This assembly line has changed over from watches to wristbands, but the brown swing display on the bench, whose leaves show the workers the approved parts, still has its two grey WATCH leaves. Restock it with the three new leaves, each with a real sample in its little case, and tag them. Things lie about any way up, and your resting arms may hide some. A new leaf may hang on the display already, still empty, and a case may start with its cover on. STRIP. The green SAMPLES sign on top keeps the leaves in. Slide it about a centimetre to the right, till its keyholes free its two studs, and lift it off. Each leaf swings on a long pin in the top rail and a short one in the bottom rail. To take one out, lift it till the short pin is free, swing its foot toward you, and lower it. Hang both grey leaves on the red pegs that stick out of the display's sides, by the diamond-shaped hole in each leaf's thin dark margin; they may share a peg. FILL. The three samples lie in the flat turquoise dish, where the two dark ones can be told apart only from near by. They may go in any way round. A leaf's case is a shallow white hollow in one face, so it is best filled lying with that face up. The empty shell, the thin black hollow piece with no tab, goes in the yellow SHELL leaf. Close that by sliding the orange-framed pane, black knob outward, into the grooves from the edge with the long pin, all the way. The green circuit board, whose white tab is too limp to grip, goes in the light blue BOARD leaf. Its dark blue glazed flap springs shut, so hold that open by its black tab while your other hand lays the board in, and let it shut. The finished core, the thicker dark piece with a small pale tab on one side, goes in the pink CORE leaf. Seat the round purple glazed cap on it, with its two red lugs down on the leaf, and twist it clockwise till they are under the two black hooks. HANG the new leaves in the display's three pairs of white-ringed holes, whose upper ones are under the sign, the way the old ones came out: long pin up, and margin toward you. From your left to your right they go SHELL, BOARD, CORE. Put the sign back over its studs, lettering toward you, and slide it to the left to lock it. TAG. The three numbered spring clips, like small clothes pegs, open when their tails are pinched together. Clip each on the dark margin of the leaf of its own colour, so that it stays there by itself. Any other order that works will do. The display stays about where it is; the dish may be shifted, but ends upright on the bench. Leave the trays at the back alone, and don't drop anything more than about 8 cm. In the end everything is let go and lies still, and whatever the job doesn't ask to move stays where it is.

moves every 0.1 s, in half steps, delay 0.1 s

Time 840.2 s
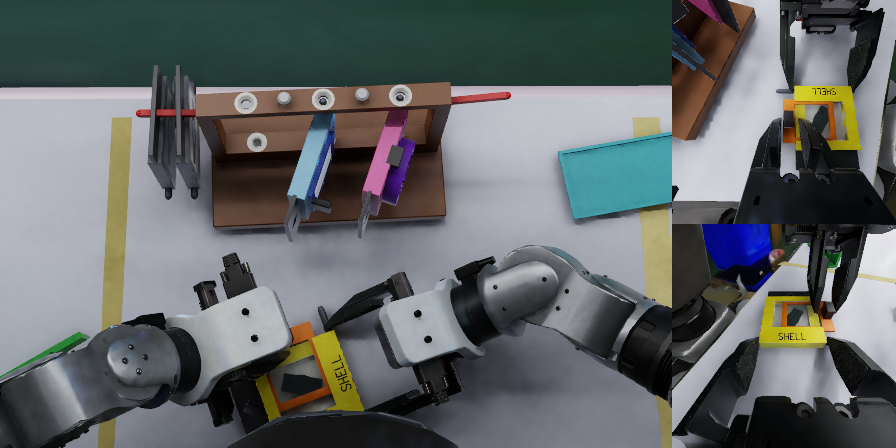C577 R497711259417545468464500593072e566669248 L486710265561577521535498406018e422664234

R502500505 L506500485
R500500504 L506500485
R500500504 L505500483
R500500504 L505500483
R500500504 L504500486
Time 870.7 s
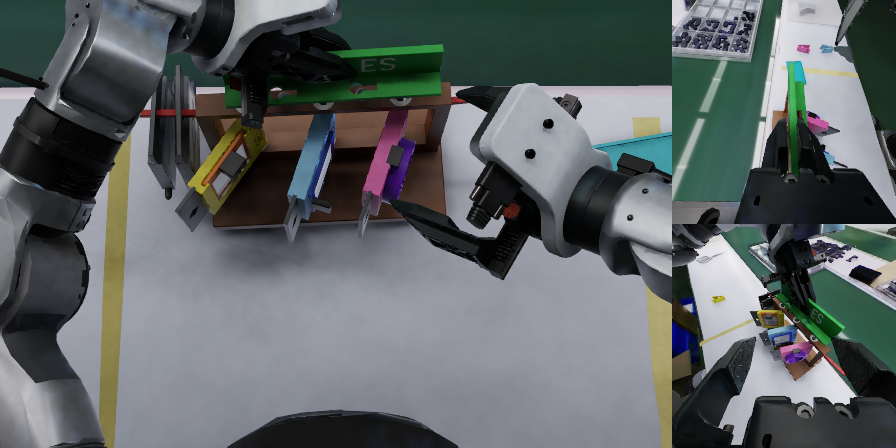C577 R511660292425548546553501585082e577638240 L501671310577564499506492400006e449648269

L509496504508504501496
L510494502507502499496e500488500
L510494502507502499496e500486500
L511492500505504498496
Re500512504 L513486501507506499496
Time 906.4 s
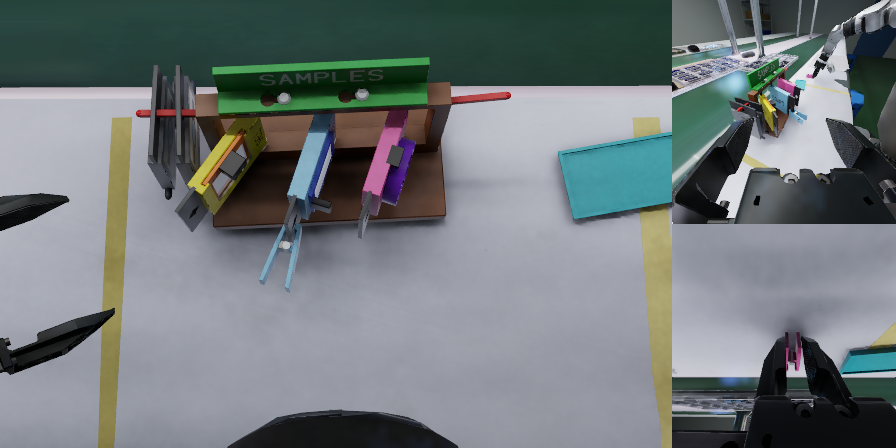C577 R592714290500597526400500501015e575644246 L455670276588525540542498409082e421630226

R491472496496500498490 L503500503500502500500
R479444493492502499490 L507500505502506501500
R477440493493504501490 L508500508502506501500
R454460485488506502490 L508500506501506503500
R434476481484508502490 L508500508501506503500
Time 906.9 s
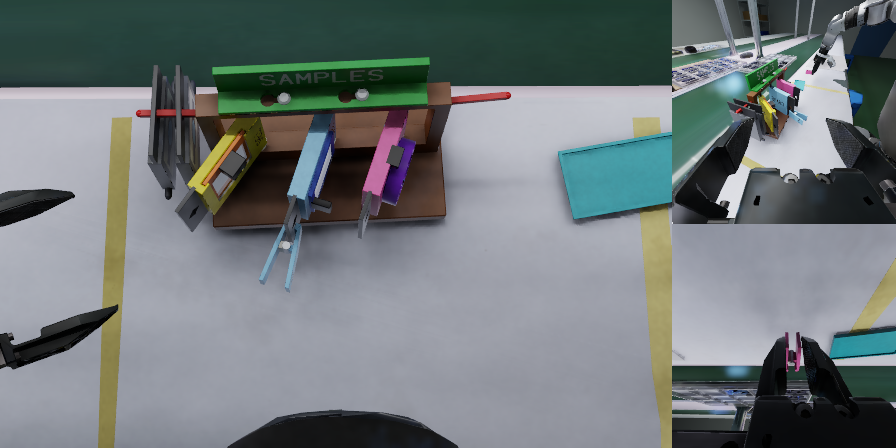C577 R589706289502598522400501503015e575640245 L456670277589525538540498408082e421631226

R420480484483508504490 L510498508501506503500
R414484483485508505490 L510498508502506501500
R409490484489506506490 L510498508502506501500
R407490485491506507490 L510500508500506500500
R408490485493506506490 L510498508502506501500
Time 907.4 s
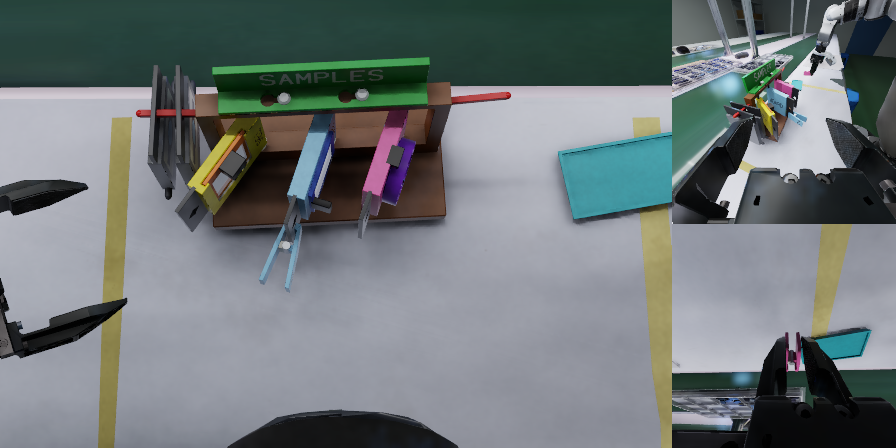C577 R572703285503599510400502509015e575638245 L458670279590526535536499407082e420633227

R408492485495506507490 L510498508501506503500
R410494482493506506490 L510498508502508501500
R410494482493508506490 L509498510502508501500
R408494481493508506490 L509498510502506501500
R411496480495506507490e496516514 L510496508501506503500
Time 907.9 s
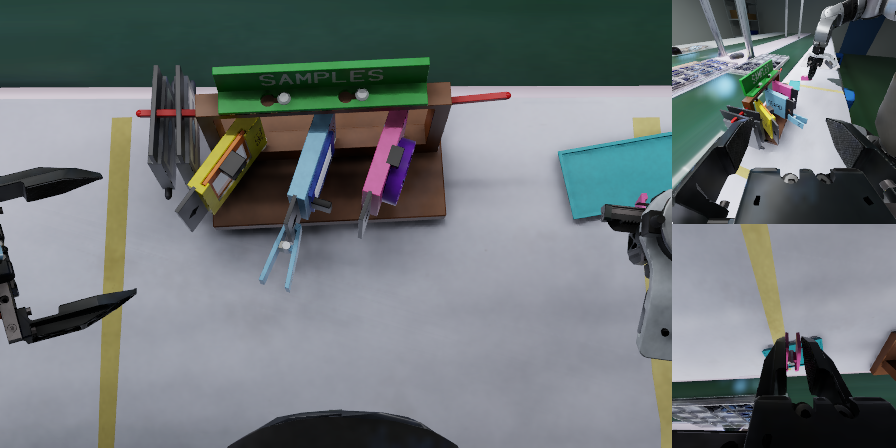C577 R555702281502600505401501514015e574638247 L460671280592526531532499405082e419636228

R411494480496506505490e493518517 L510496508502506501500
R407490485498506506490 L511496509502506501500
R408486487498506506490 L510496508502506501500
R412488483496508505490 L511496509502506501500
R413488481496510505490 L511496509502508501500
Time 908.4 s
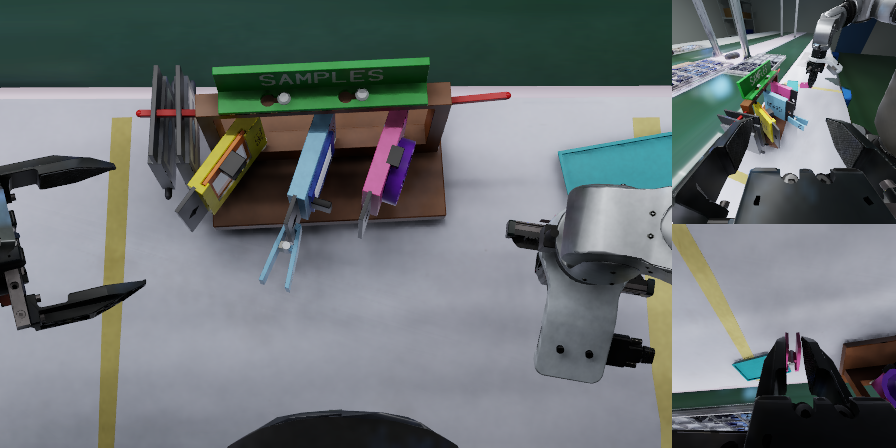C577 R537702277501600501402501518015e571641252 L462671282593526527529498404082e419639229

R415488480496508505490 L512496507502508501500
R417488480495508502490 L512496507502506501500
R416486482495508502490 L512496507502506501500
R416486482496510505490 L512494507502506501500
R417486485496510505490 L512494507502506501500
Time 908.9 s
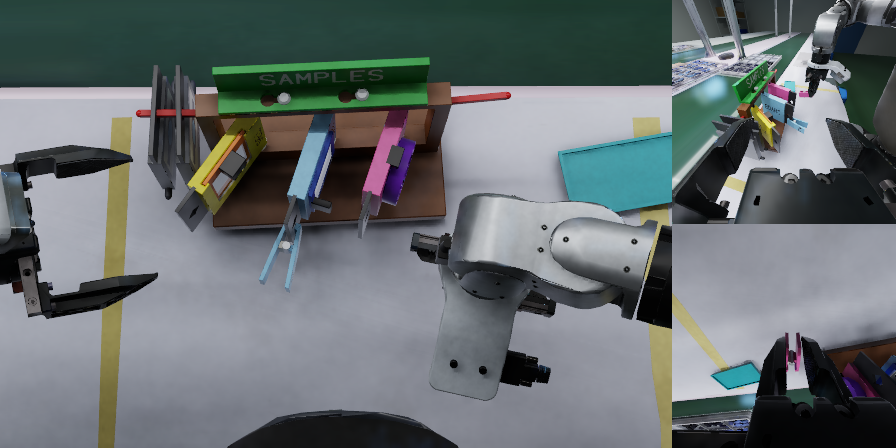C577 R519700273500600497403501522015e562644261 L464671283594526523524498403082e419642231

R420486488496510505490 L512494507502506501500
R426486491497508503490 L513494505503506499500
R450488496497508501490e453482524 L511494505
R456490501497508503490e460476518 L509494504
R464494502497508503490 L508492506504504502500
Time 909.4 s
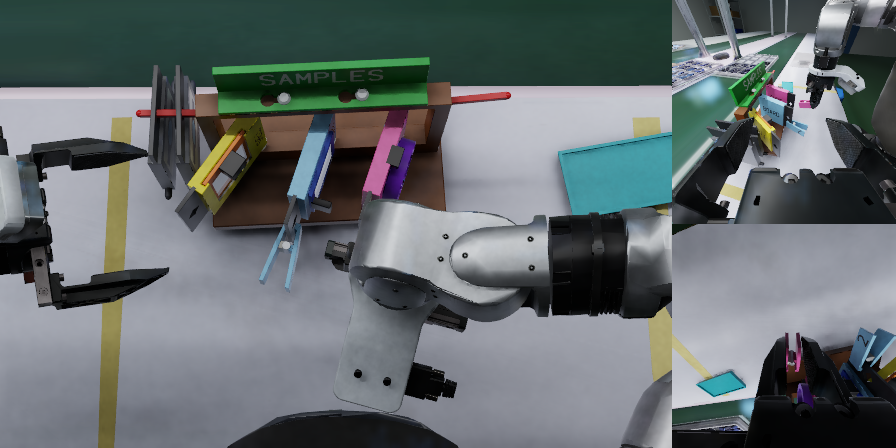C577 R506698271500600494404501527015e551644268 L466671284595526520521497402082e418643232

R463498500494506504490 L509492504504504502500
R468494504 L509492504
R470492505 L507492503
R474492504501502503490e478482506 L507492503504504500500
R477490503e481480505 L507492503504504500500
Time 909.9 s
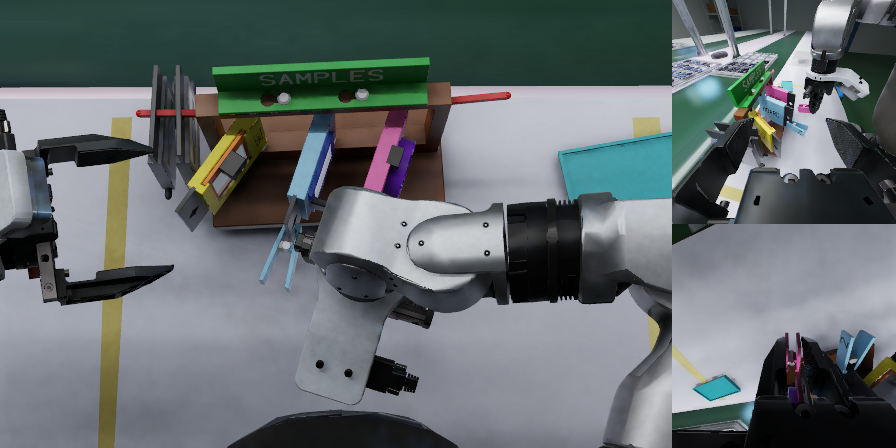C577 R500698271499600492404502529015e546643270 L467671285594527519520497402082e419644233

R482494501498502504490 L506492502
R483496499 L503490503
R482494501 L506490502
R480494500498500504490 L506490502
R483494499e487486501 L504494502
